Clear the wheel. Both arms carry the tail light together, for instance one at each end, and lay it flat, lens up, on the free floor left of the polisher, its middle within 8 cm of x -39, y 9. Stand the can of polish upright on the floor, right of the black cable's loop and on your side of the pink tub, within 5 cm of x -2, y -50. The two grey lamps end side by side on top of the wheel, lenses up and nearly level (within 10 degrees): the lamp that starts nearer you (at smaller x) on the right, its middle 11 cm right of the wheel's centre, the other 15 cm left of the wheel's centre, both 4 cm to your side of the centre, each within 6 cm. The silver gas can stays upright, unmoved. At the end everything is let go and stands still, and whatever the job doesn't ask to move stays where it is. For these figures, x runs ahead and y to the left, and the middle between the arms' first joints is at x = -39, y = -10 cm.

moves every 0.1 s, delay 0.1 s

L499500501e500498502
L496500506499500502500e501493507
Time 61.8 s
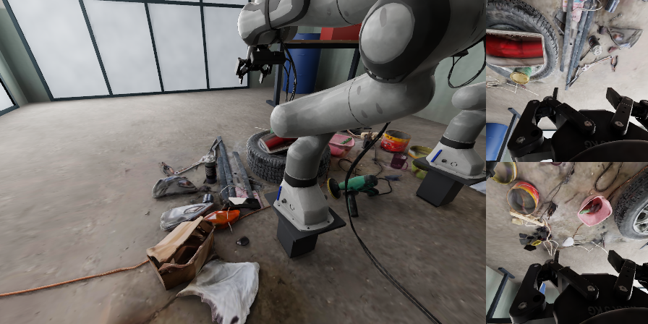C531 R739535563484587546405499468088e775494416 L505537480482588545406498467088e569492344

L491501513498500505500e501485516
L487502521497500507500e501476526
L485504527497501508500e501472533
L484506533497502509500e499470539
L485510539496504510500e497469547
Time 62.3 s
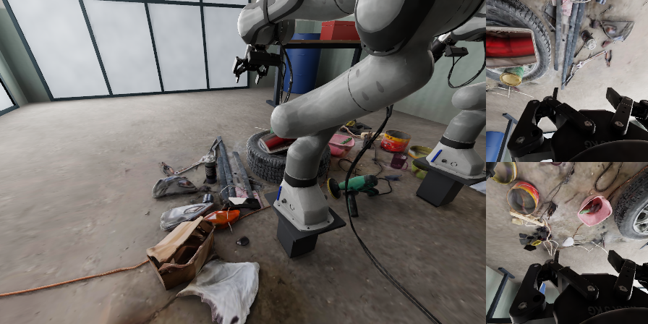C531 R739535563484587546405499468088e775494416 L500539489474587542406486469088e568483355

L488516546496506510500e493469554
L492522552496507509500e489471560
L497529556496509508500e484475564
L504536559497511506500e480480567
L511543560499513504500e476486568
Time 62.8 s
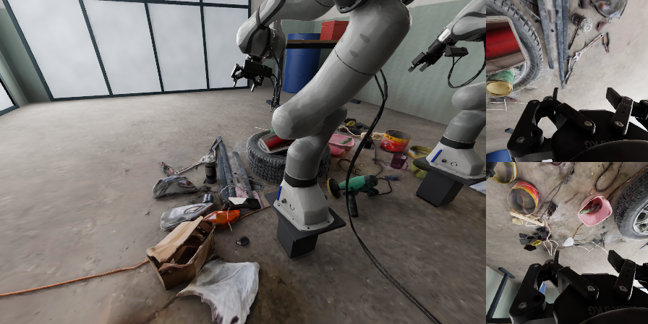C531 R739535563484587546405499468088e775494416 L497551515466585540406470485088e562469384

L518550559500514501500e472493568
L526554557501514498500e468500567
L533554554502514495500e465506564
L539552550504513493500e463512559
L543548544505512491500e464517553
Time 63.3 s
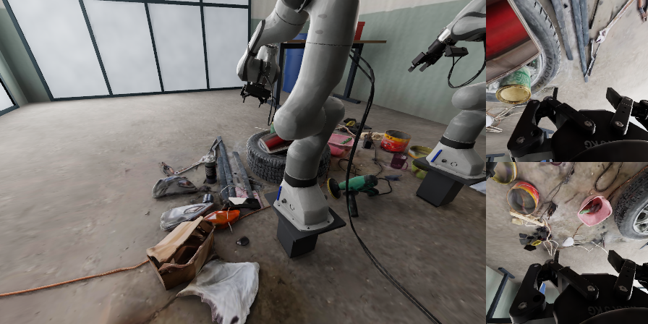C531 R739535563484587546405499468088e775494416 L511579545480586548404473509088e545468418

L546542539506511489500e464521547
L544533533507509488500e463524540
L542527528507508488500e467525534
L538520524507506488500e471524528
L531513520507504490500e476522522
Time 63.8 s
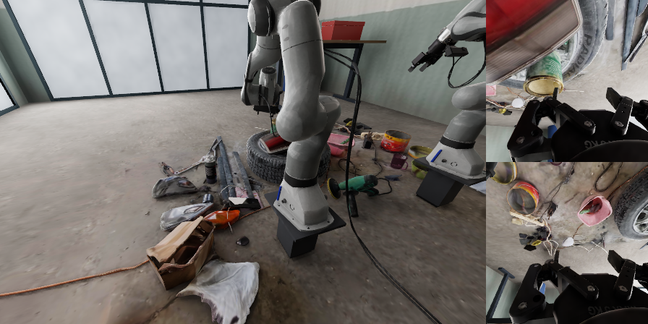C531 R739535563484587546405499468088e775494416 L534598562507581559403491524088e528479440

L526508516506503492500e482519517
L518504511504502494500e487514511
L509502507502501496500e490508505
L503500502e494503501
hold
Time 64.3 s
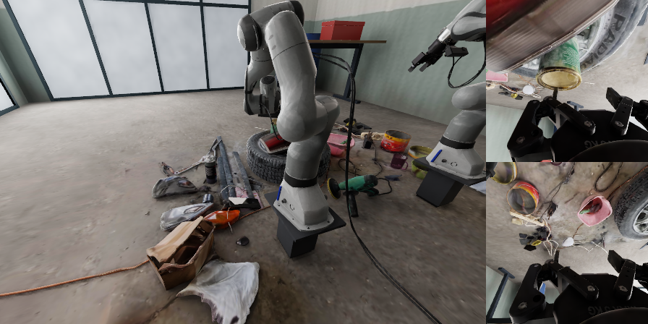C531 R739535563484587546405499468088e775494416 L544602568518575564404500527088e520487447

hold
hold
hold
L501510507500500500460
L502520514500500500460
L503517513501500500460
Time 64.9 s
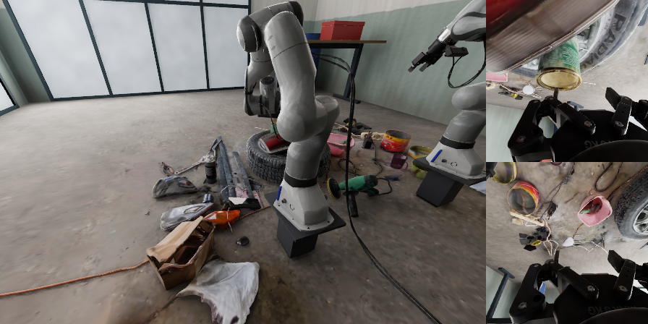C531 R739535563484587546405499468088e775494416 L544604570518575564404500527081e520488448

L502513512501500500466
L499511509500500501476
L501514511500500501484
L503513510500500500494
L501509507
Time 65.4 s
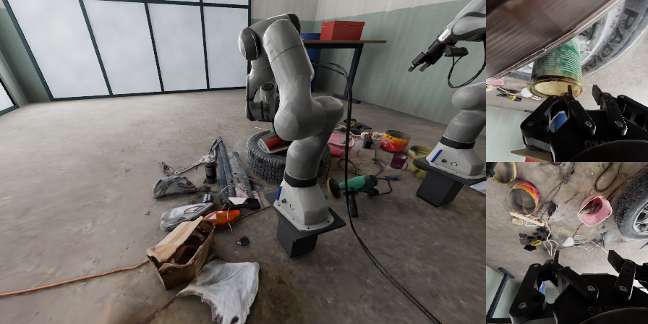C531 R739535563484587546405499468088e775494416 L546611575518574564404500527042e521494456

L499507506
L501507506
L502505505
L501505504
L500506504
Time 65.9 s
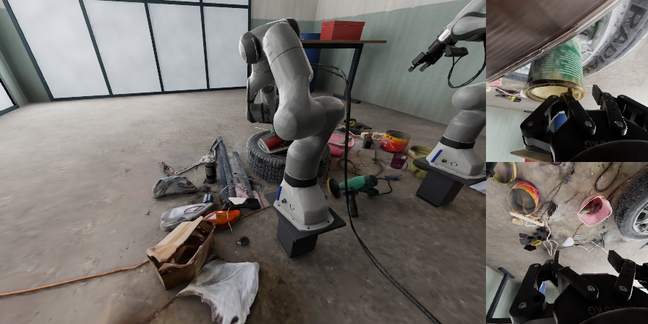C531 R739535563484587546405499468088e775494416 L546614577518574564404500527043e521497459

L501506506
L501504505
L500502502500500500460
L499501500500500500460
L500501500500500500461
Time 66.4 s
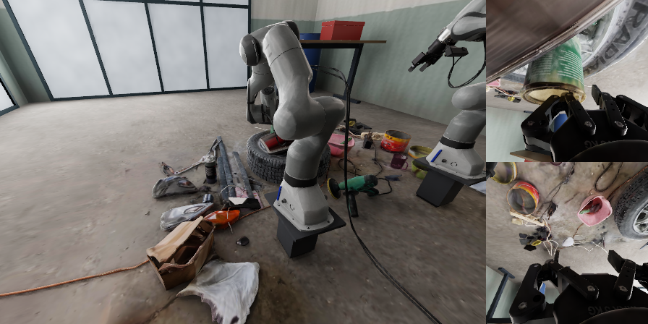C531 R739535563484587546405499468088e775494416 L546616579518574564404500527035e521499460

L501501500500500500470
L501501500500500500479
L500501500500500500487
L499502500500500500493
L499502500500500500493
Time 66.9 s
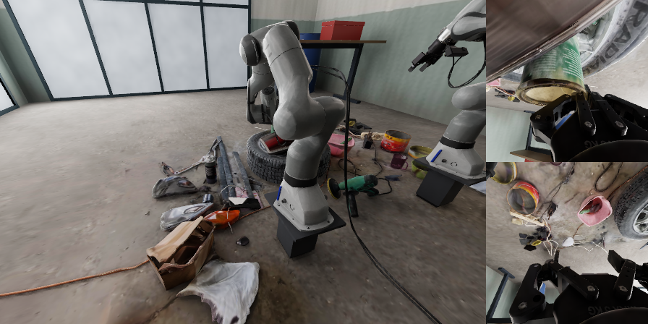C531 R739535563484587546405499468088e775494416 L547616579518574564404500527008e521499460

L499502500500500500493
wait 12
L499490500
L499479500
L499461500
L501451500
L502447499
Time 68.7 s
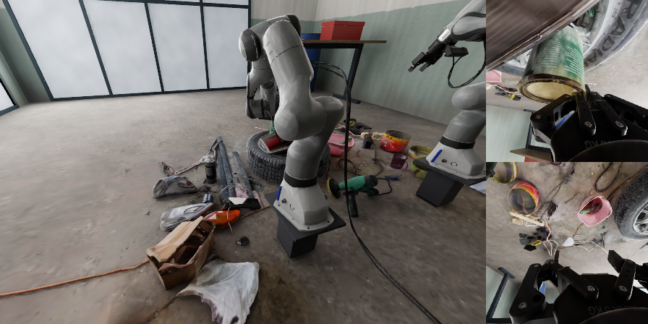C531 R739535563484587546405499468088e775494416 L546606579518574564404500527008e521494456

L501445499
L500466499
L500488499
L503503501
L502498503
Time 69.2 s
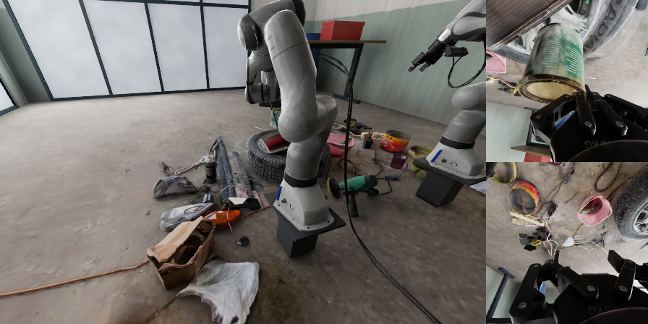C531 R739535563484587546405499468088e775494416 L546591578518575564404500527008e520486446

L500494503
L501495502
L501497501
hold
hold
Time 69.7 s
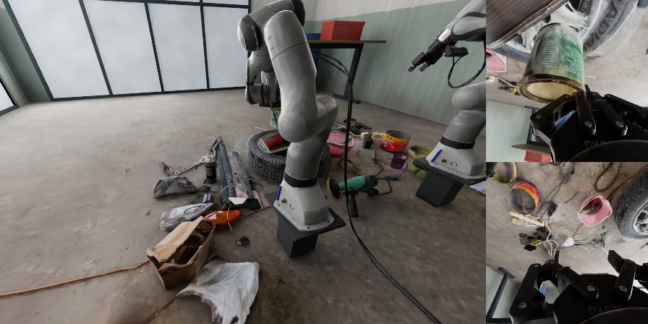C531 R739535563484587546405499468088e775494416 L546590579518574564404500527008e521486446

L511490499
L521481497
L530478495
L528482494
L527488495
L528490496
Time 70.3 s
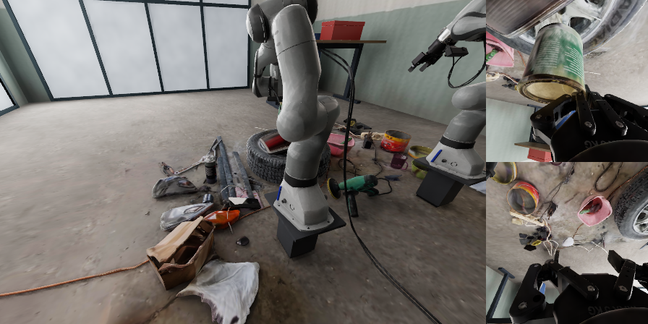C531 R739535563484587546405499468088e775494416 L559581577519574564404500528008e529481443

L530492496
L531493496
L530497496
L530499496
L532500496
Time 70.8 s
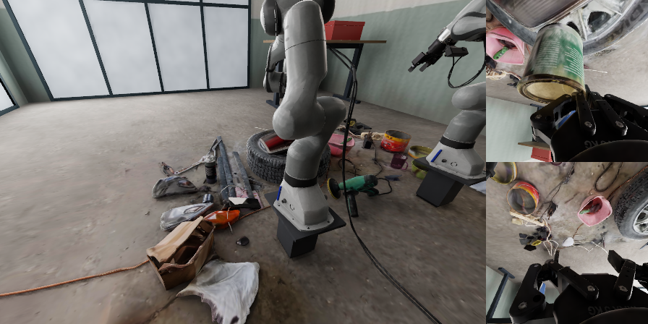C531 R739535563484587546405499468088e775494416 L575578575519574564404500528008e540477442

L532499496
L531499496
L530500497
L530500497
L530500497
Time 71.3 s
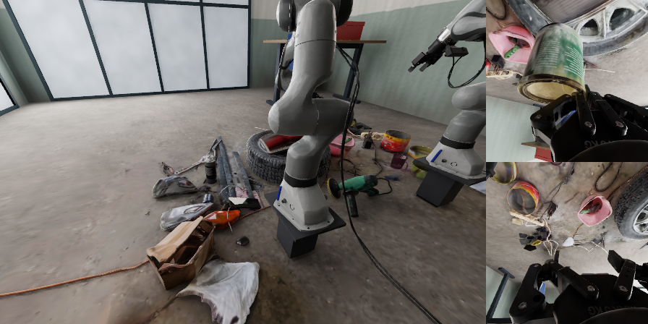C531 R739535563484587546405499468088e775494416 L593578573519574564404500528008e553477442

L531501497
L530503497
L530507498
L529509498
L528512498
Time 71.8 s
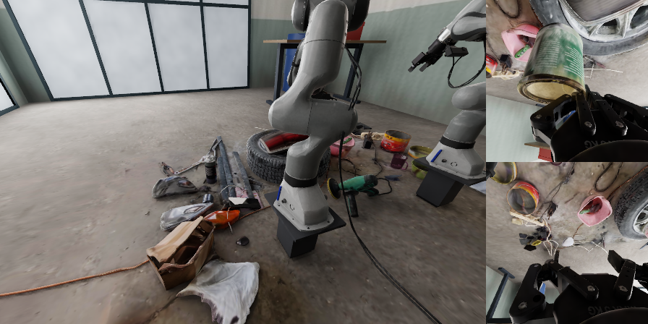C531 R739535563484587546405499468088e775494416 L611580570519575564404500528008e564478441

L527513498
L527516499
L528517499
L527517499
L526516499
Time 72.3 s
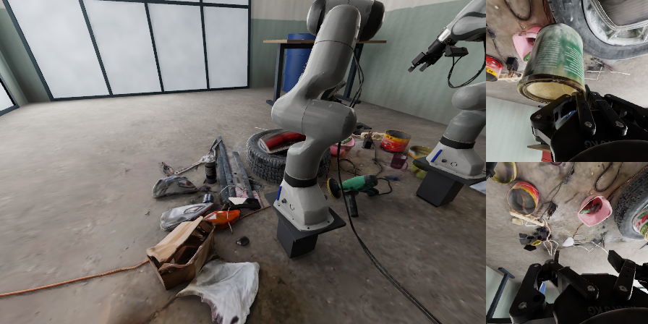C531 R739535563484587546405499468088e775494416 L626588568519575564404500528008e577483443

L526516499
L527517499
L527517499
L527517499
L527516499
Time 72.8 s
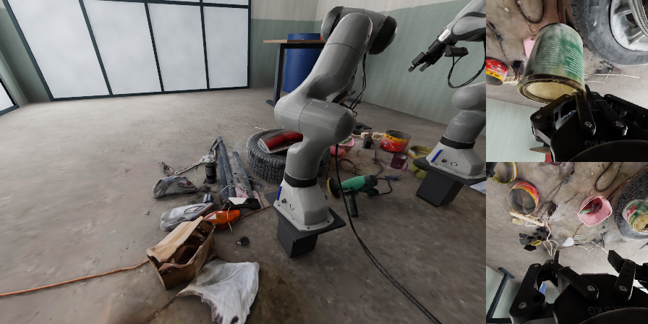C531 R739535563484587546405499468088e775494416 L641597566519575564404500528008e590491443

L527517499
L526517499
L526517500
L527516500
L527516499
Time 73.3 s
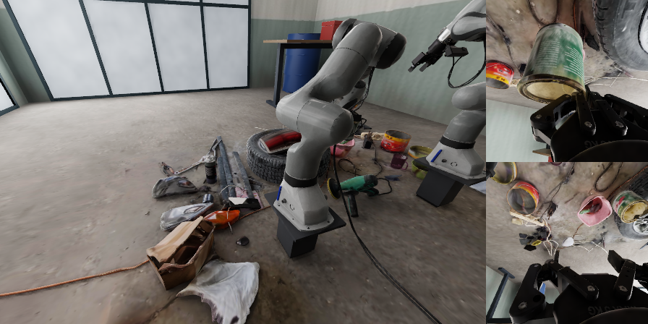C531 R739535563484587546405499468088e775494416 L656607564519575564404500528008e601500443

L527517499
L526517499
L527517500
L527517500
L526518500
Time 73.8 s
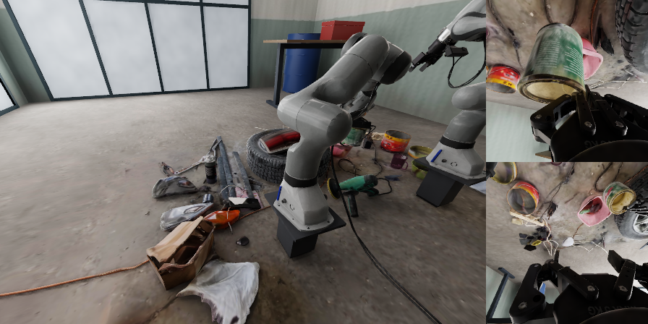C531 R739535563484587546405499468088e775494416 L671616563519575564404500528008e609511442

L525519499
L524520500
L523521500
L522523501
L520525500
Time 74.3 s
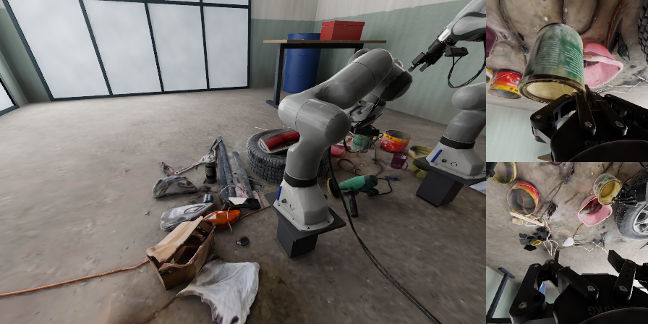C531 R739535563484587546405499468088e775494416 L685627561519575564404500528008e616524442

L520526500
L520526500
L518525501
L516525502
L513525502
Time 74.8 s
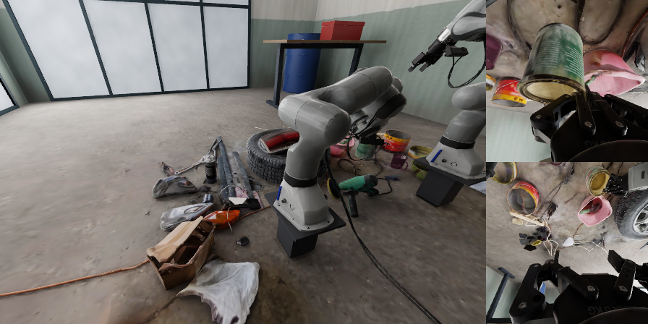C531 R739535563484587546405499468088e775494416 L695641559518575564404500527008e619540443

L511524502
L506515503
L503511503
L501510503
L502514502
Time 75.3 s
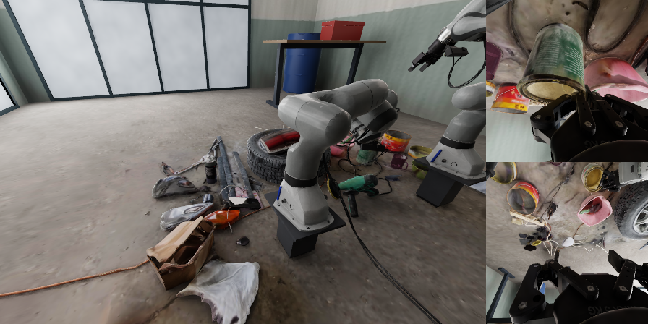C531 R739535563484587546405499468088e775494416 L699650559518574564404500527008e618551445

L501513501
L500508503
L499506503
L499507502
L499506501
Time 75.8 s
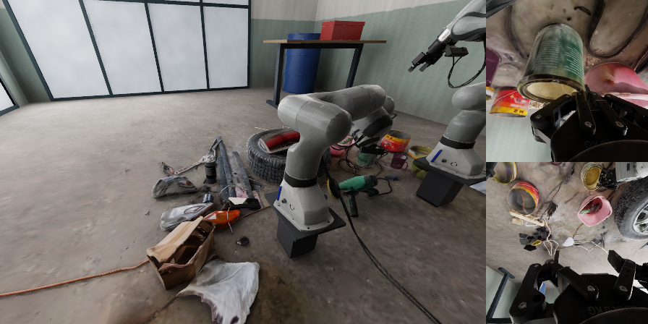C531 R739535563484587546405499468088e775494416 L700655559518574564404500527008e617557446

L499505502
L499504502
L499504502
L499502502
L499502501
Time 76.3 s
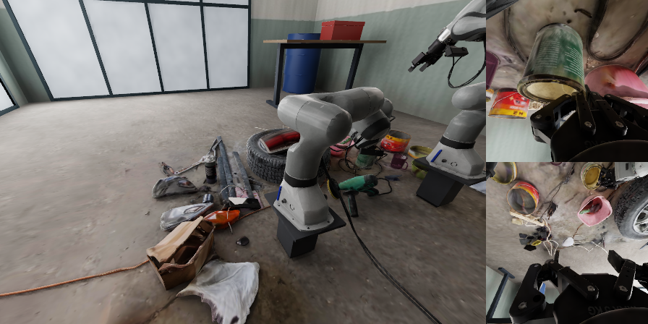C531 R739535563484587546405499468088e775494416 L700657559518574564404500527008e616559446

L498502501
L498502501
L498502501
L498502501
L499501501
hold
L499501500500500501533
L499501500500500501533
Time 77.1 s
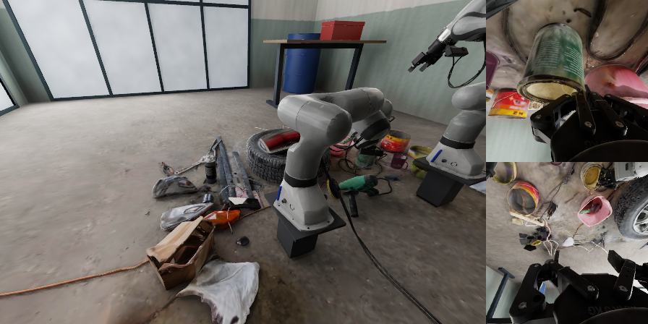C531 R739535563484587546405499468088e775494416 L700657560518574564404500527008e616560446

L499500499500500500532
L502499498500500499523
L499495497500500500514
L499491496500500500505
L498482493
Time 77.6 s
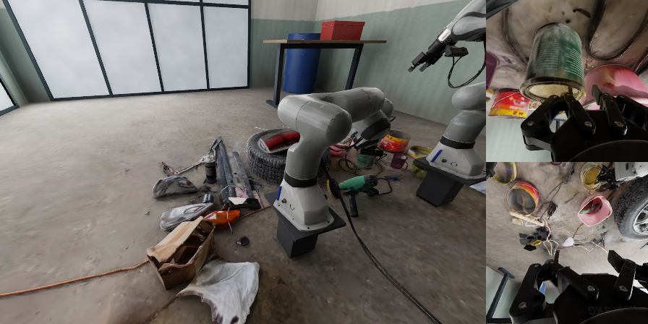C531 R739535563484587546405499468088e775494416 L700657559518574565404500527041e617558446

L497477491
L496466490500500501540
L495459491500500501540
L495453491500500501540
L495452491499500500537
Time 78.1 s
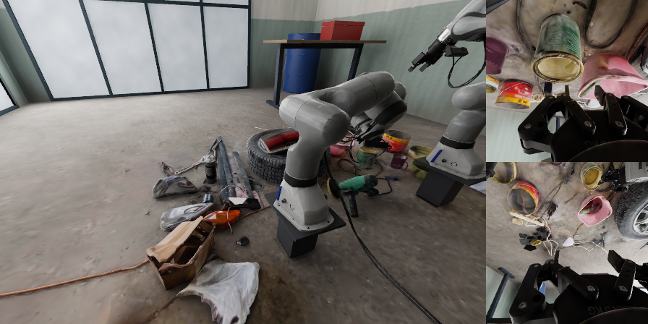C531 R739535563484587546405499468088e775494416 L699640556518574565404499527056e620540440

L496450491499500500528
L496450492500500501520
L496451491500500501511
L497452490
L496451491
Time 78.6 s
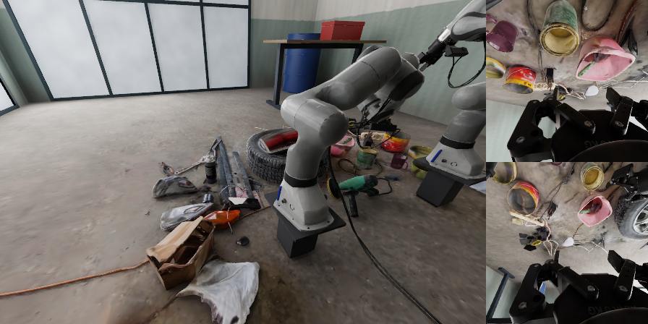C531 R739535563484587546405499468088e775494416 L698613552518574565404500527087e618519434

L496450492
L497473494
L498495497
L500508500
L501502500
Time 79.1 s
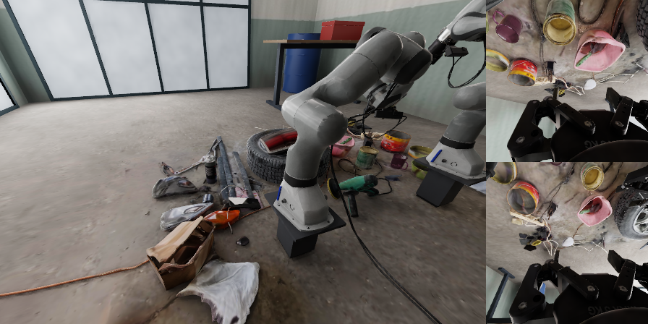C531 R739535563484587546405499468088e775494416 L697598550517574565404499527087e614507430

L501497500
hold
hold
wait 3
L489501507499498500500e498499503
L460505526497491502500e494497510
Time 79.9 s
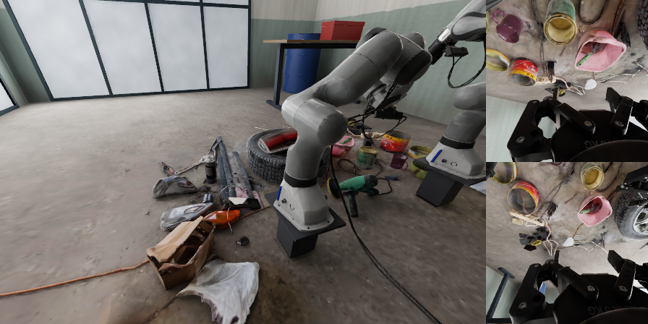C531 R739535563484587546405499468088e775494416 L697598550517574565404499527087e613507432

L417509549493483505500e488496519
L379511561489476506500e482495527
L351514556485470505500e476493530
L332518540482467504500e472493532
L325519519478466500500e467493533
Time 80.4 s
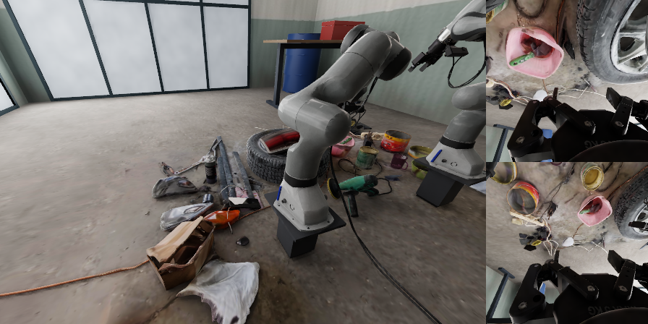C531 R739535563484587546405499468088e775494416 L637605575485586549402492484087e605505443

L329518495476465494500e462492532
L345515475476466489500e459492529
L368511460478469484500e458492525
L394506454482473479500e460493520
L418501456487476477500e462493515
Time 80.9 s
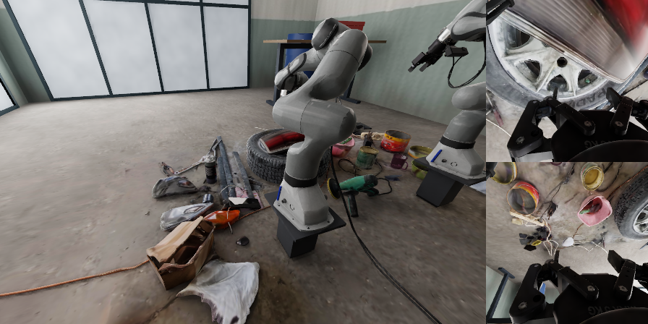C531 R739535563484587546405499468088e775494416 L553613564487599496428488432087e584501458

L440496463492479478500e466494511
L458494471496484481500e472495507
L473493480499489485500e480496504
L487495490500494492500e489498502
L498498498500498497500e498500501
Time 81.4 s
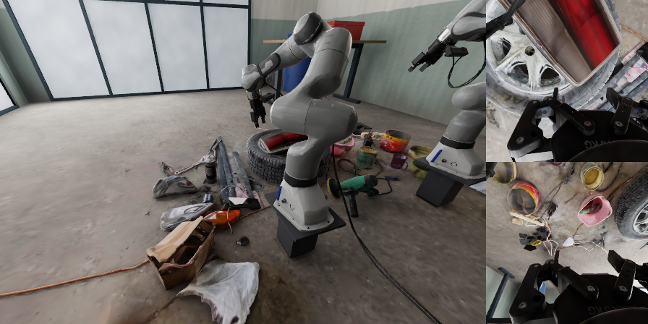C531 R739535563484587546405499468088e775494416 L525611548525596487451501413087e568498463

L503500501
hold
hold
hold
R500501501500500499500e499498501
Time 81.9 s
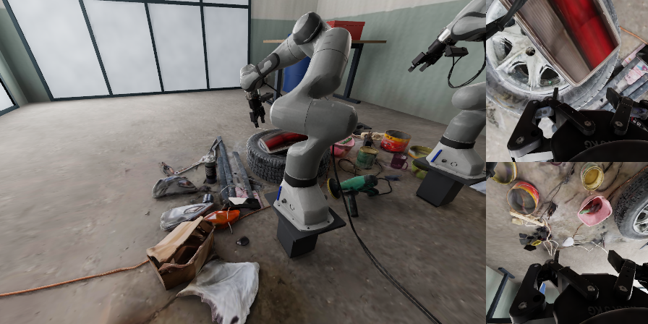C531 R739535563484587546405499468088e775493417 L525611547526596487451501413087e567498463

R500503505500501496500e496493506
R500506511499503492500e491484513
R498509518499504488500e486476521
R494512522499503485500e482471528
R489515525499502483500e479469533
R482519528500501482500e477468540
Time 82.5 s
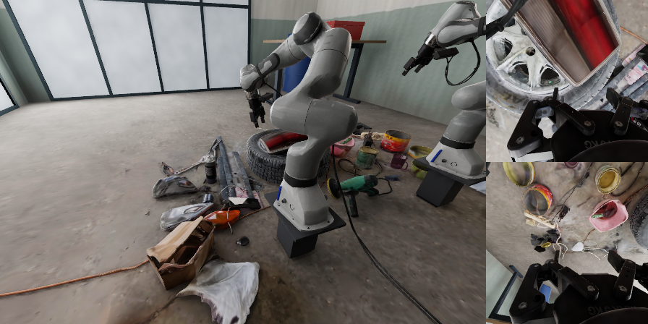C531 R738540570503589545406517471088e769484426 L525611547526596487451501413087e567498463

R474523530501499482500e474469546
R463531530501496482500e473471552
R452538527501493484500e471475557
R440546523501489487500e471480562
R431554514501486490500e472486563
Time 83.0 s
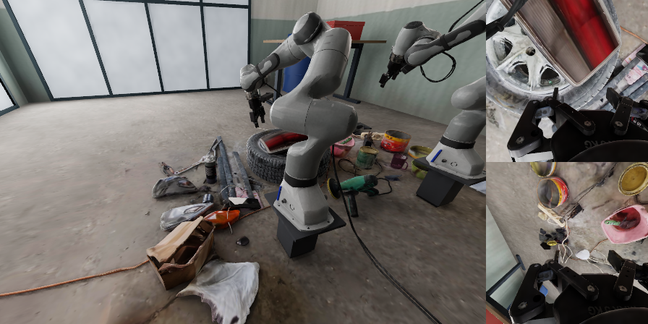C531 R718557584526584548419546463088e756470452 L525611547526596487451501413087e567498463

R422560503500485494500e473492565
R415564490498483499500e475498566
R411564477496482503500e477504565
R412561463494483507500e480510562
R412554450492484510500e482514558
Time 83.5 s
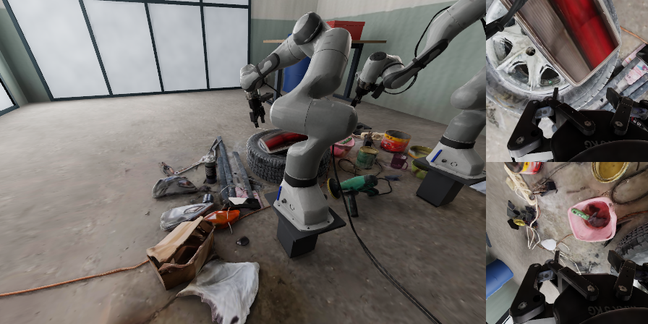C531 R674590577513586550437546437088e743468485 L525611547526596487451501413087e567498463

R417543442491485511500e485517554
R420533437489486514500e490520552
R428525434488489514500e490522548
R442512442490491513500e493520537
R451503449491493512500e495518530
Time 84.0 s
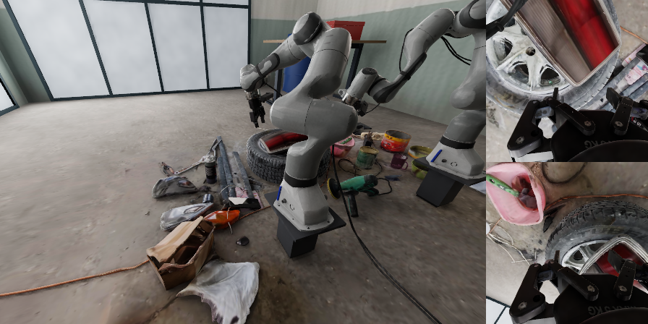C531 R633609544482593532449519416088e735477510 L525611547526596487451501413087e567498463

R463500458492495510500e497516525
R474498471494497508500e498513518
R486497484497498505500e500507510
R495498494e500502504
hold
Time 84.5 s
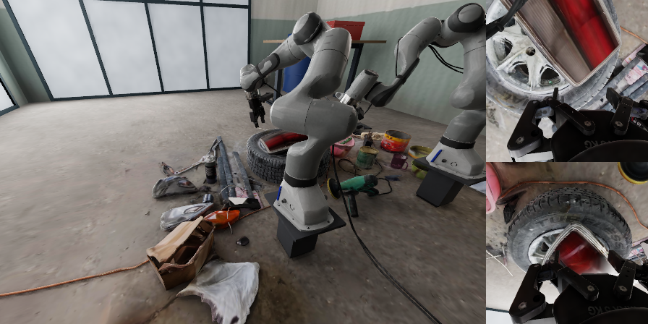C531 R619609526467592520454503411088e733483520 L525611547526596487451501413087e567498464

hold
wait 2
R504514499 L500512501500500501500
R508528499499500500500 L499525502
R509537497 L499534503500500502500
R507534499498499501500 L499532503
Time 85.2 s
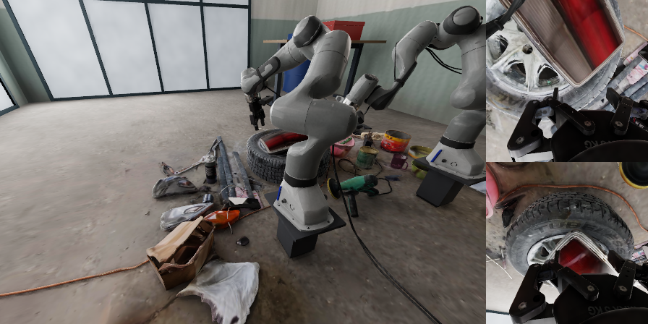C531 R621616526467592519454502411088e732486523 L525617547525596486451500413087e568501465

R505529500 L500526503500500501500
R504529500 L500526502
R498526502 L502525501
R493523503500500501500 L505523500
R489519505 L507519498
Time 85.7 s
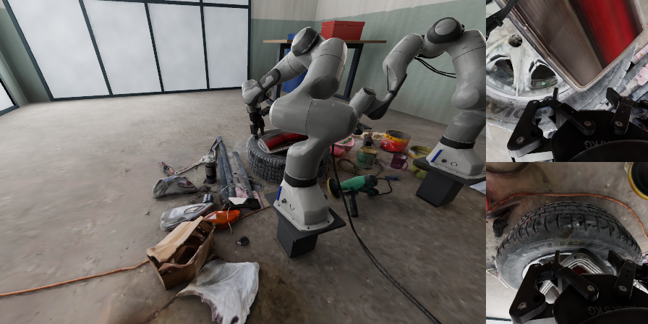C531 R623631526466592518454500411088e727495530 L526632548524596486451499413087e569509470

R490516505 L507516497
R493509503 L504510497
R493506503 L505506498
R493505504 L506505497
R492506504 L507506497
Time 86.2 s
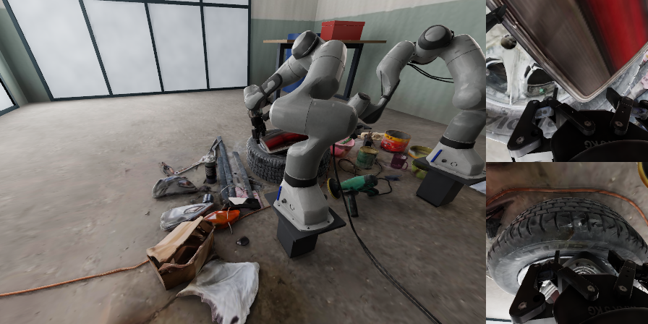C531 R619637528466592518454500411088e723502534 L529638546524596486451499413087e570511471

R495505502 L505504498
R496502502 L503501499
R497501501 L503500499
R497501500500500500484 L503500499500500501485
R499501500500500500484 L502500500500500501485
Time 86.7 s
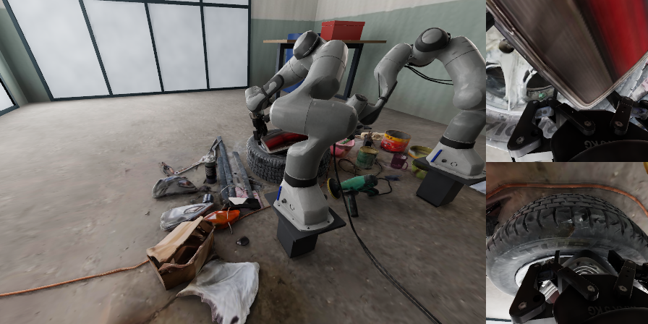C531 R617639529465592518454500411086e722504535 L531639545523596486451499413087e572511470

R499500500500500500487 L502500500500499500487
R499500502 L504499501
R496500503 L507499501
R494500503 L509499500
R493500503 L510499500
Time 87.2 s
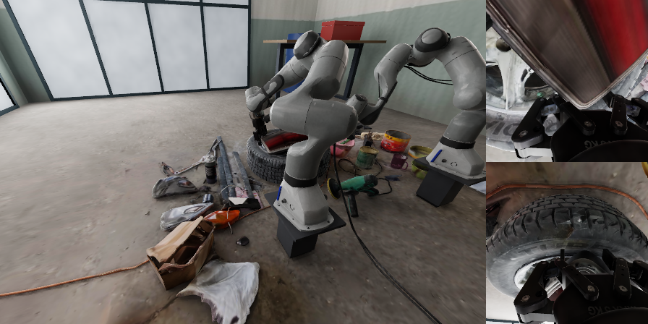C531 R617639528466592517454500411071e722504535 L530639545522596486452498412073e572511470

R491499504 L512499500
R492499504 L512499500
R492499504 L512498500
R492499504 L512498500
R492499504 L512498500
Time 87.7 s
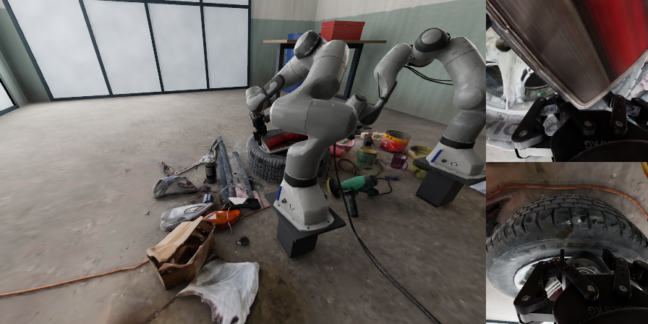C531 R617639528466593517454500411072e722504535 L530639545522597486452498413073e572511470

R492499504 L512498500
R492499504 L512498500
R492499504 L512498500
R492499504 L512498500
R492498504 L512497500
R492496504 L512496500
R492493504 L512492500
R492489504 L512489499
R492483503 L512484498
R492478502 L513482497
R493474501 L513479497
R493473501 L513477497
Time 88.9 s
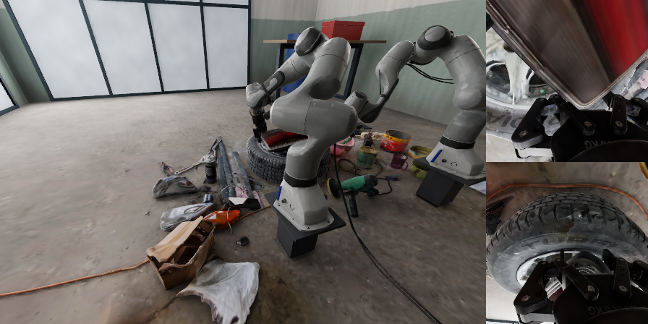C531 R617634529467593517454500411072e723501534 L529634545521597487452499412073e572508468

R493481501 L513485497
R493490502 L513494497
R492496501 L513500497
R492496502 L512499499
R491495502 L512498500
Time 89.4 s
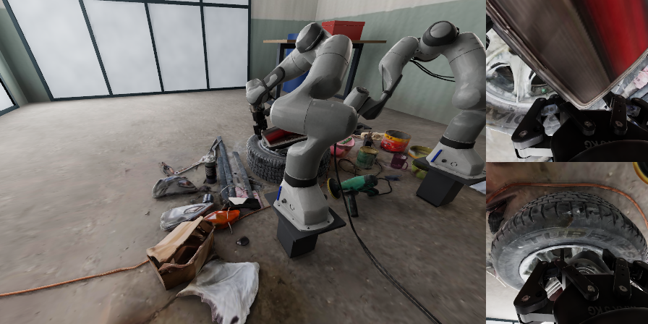C531 R617630529467593517454500411072e725498532 L530630545522597486452499412073e573505467

R491495502 L512498500
R491495502 L512498499
R491495502 L512498499
R493494491500502502500 L515498495499502498500
R495494479500504501500 L519498490499505498500
R497494469501506501500 L522498485500507498500
R496492468502506501500 L522497484500506498500
R495493469502506502500 L522498484500506498500
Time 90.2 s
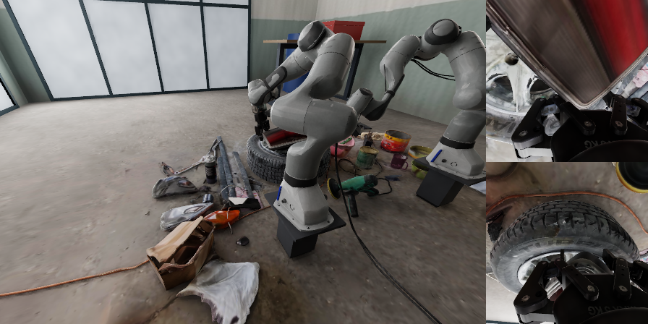C531 R619630519469593519448500415072e723496529 L533630541521597485445499416073e574503465

R496494470502506502500 L522498485499506498500
R495494470502507502500 L523498485499506498500
R495494470502507502500 L523497484499506498500
R495494470502506502500 L523497483500506498500
R495495470501506502500 L523498482500507498500
